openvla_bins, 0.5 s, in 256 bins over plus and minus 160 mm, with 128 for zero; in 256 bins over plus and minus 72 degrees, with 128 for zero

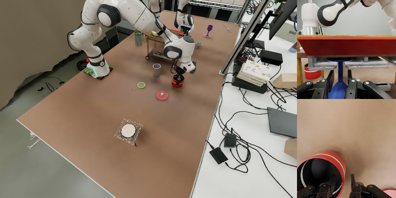R 232 -135 990, 1 59 81, -24 79 -57, 33. L 259 -530 1157, -55 67 -49, -83 -44 33, 30. Camera 780, -1 -60 -80

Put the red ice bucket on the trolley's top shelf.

128 128 128 128 128 128 0 128 128 128 128 128 128 87
